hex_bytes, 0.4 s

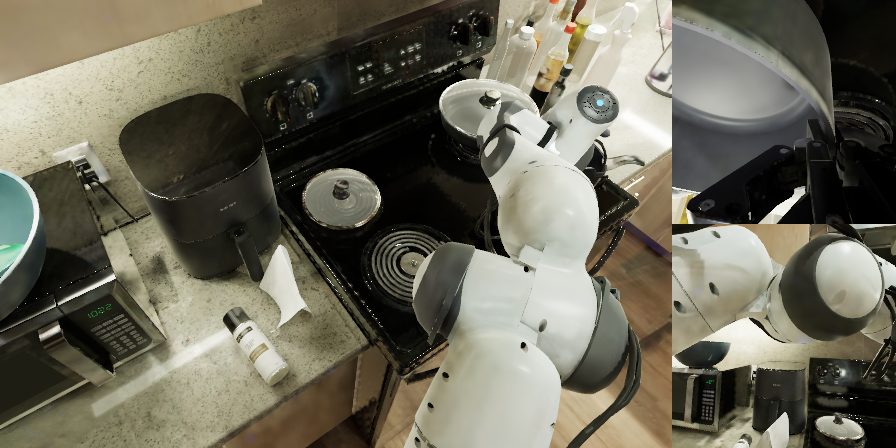R 440 725 734, 8 85 52, -100 7 4, 7. Camera 883, 0 80 60, 100 0 0

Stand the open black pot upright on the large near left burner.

8F2A486777F57EB7B3FEA
